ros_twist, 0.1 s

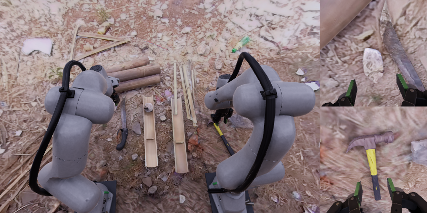R 365 -403 92, -31 -9 -95, 27 -96 0, 53. L 578 296 83, 1 0 -100, -35 -94 0, 79. Camera -157 2 1194, 52 -3 -85, -7 -100 -1

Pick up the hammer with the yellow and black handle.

right_twist: {linear: {x: -0.002, y: 0.000, z: -0.018}, angular: {x: 0.00, y: 0.05, z: 0.00}}
right_gripper: {position: 0.053}
left_twist: {linear: {x: 0.000, y: 0.018, z: -0.004}, angular: {x: -0.01, y: 0.02, z: 0.04}}
left_gripper: {position: 0.078}
